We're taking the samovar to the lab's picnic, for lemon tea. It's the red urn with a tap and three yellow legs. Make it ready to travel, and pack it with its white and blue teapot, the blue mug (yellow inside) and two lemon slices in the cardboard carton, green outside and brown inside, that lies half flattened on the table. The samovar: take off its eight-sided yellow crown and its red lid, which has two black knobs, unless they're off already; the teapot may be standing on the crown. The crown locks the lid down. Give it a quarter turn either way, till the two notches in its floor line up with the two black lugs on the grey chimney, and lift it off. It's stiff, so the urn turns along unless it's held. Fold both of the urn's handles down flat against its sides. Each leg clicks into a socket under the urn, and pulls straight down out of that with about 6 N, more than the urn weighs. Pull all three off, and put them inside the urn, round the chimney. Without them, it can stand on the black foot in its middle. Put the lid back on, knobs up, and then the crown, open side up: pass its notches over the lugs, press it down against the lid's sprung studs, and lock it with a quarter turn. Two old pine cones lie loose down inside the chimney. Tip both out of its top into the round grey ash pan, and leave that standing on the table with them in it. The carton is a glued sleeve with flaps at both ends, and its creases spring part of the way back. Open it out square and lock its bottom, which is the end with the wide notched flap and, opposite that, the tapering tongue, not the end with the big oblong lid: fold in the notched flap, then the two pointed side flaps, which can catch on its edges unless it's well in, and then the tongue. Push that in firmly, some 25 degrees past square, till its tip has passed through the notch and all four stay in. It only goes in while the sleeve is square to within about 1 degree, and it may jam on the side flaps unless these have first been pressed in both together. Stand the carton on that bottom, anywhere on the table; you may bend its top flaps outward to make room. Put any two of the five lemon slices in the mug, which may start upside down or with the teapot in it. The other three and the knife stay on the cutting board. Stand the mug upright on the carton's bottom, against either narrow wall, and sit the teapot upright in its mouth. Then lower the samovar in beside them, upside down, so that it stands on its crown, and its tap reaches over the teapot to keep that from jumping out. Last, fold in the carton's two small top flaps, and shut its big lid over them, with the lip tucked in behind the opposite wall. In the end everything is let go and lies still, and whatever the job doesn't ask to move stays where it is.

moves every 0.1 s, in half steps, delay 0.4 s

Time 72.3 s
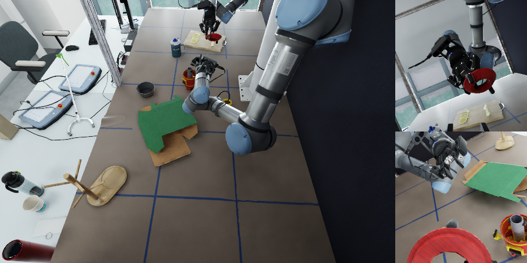C555 R518673552495560420410533530028 L511671500504503600592538495035

R457450428436492543490 L498500502
R474466455459496528490
R485480473475498515490
R493488486486500509490
R498494492494500504490
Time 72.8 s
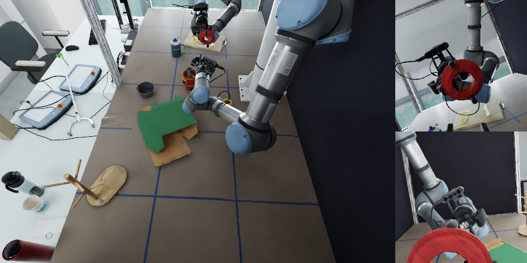C555 R507662533495511401401509506028 L511671500504503600592538495035

R500496496
hold
hold
hold
hold
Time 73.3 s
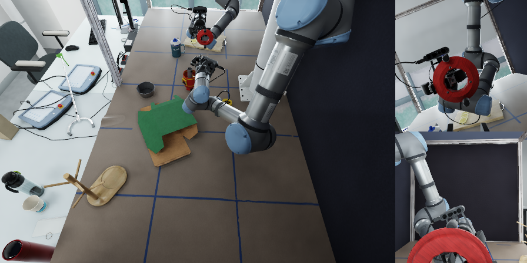C555 R504659529496497400400500504028 L511671501504503600592538495035

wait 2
L503500518
L503502536
L507504572502500498500
L508506602
L509506612
L509506616
L508506600
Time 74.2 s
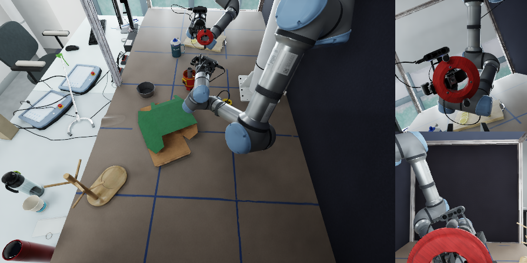C555 R504659529496497400400500504028 L511670502504503600592538495035

L507504584
L505504570
L504502558
L504502542
L503502528
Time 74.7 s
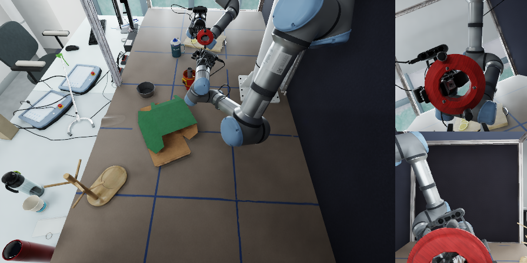C555 R504659529496497400400500504028 L512671517504502600593538495035

L503502516
L502502510
L500502504500500498465
L500502502502500498465
L500500498502500498465
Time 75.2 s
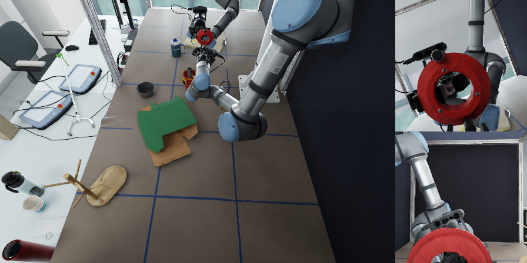C555 R504659529496497400400500504028 L512671525504502600593537495035

hold
L500500496500500500477
L498498496500498500486
L498498498500498500486
L498498498500498500486
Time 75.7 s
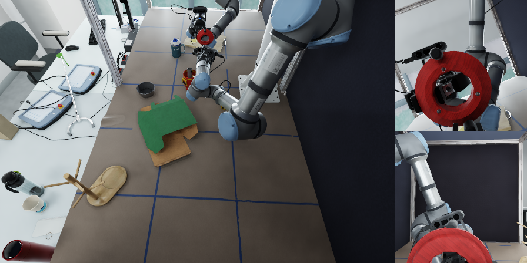C555 R504659529496497400400500504028 L513672526504502600593537495019

L498498498
L498498498
L498498498
L498498498
L498498498
L498498498
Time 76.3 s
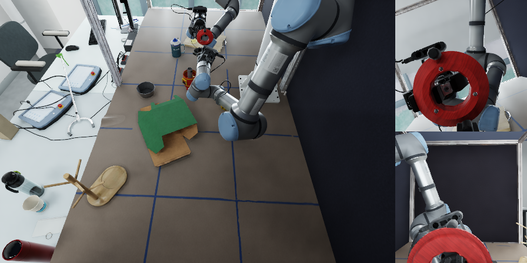C555 R504658529496497400400500504028 L513672526504502600593536496014

L498498498
L498498498
L498498498
L498498498
L498498498
L498498498
R502502498500498500522 L498498498
R502502498500498500523 L498498498
R502502498500498500523 L498498498
R502502498500500500523 L498498496
R502502498500500500523 L498498496
R500500498500500500508 L498498496
L498498496
L498498498
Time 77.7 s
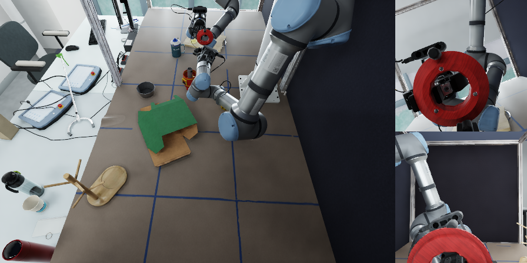C555 R504659529496497400400500504035 L513672526504502600593536496014

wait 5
R501502522
R502502542
R503502578
R503500610
R503500630 L494508496486500501490
R504502644 L486518493472500501490
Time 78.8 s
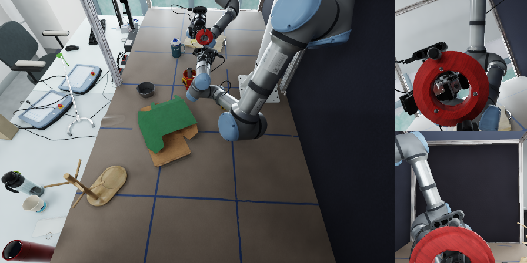C555 R504659529496497400400500504050 L512672526503502600593537496014

R506502638 L471534483444500502490
R505500630 L457550474422500503490
R504500608 L449560466404500504490
R504500588 L442566458394500504490
R502498560 L440568452388502503490
